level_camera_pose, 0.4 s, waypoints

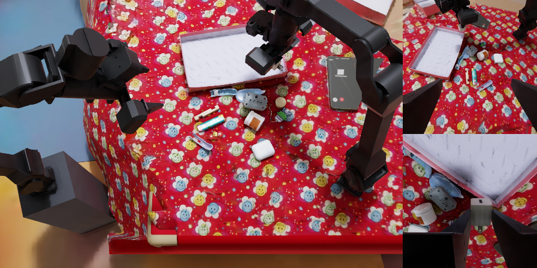R 174 801 510, -1 100 0, 69 0 72, 21. L -116 649 348, 70 66 28, 38 -2 -93, 86. Camera 934, -2 94 35, 100 2 0
R543700378499600500569500572021 L471662337570566528538498407086

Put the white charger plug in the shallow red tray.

R533714385498600501580501560000 L471662337570565528538498407086
